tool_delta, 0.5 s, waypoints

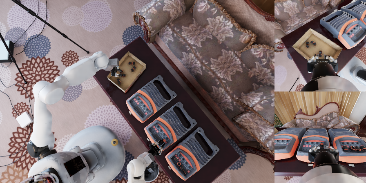R 178 1355 -69, 62 61 49, 61 0 -79, 21. L -123 1376 409, 34 94 -2, -4 0 -100, 31. Camera 1447, 0 98 20, 100 0 0

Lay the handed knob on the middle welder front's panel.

R500501500500500500515 L502497515501500500501
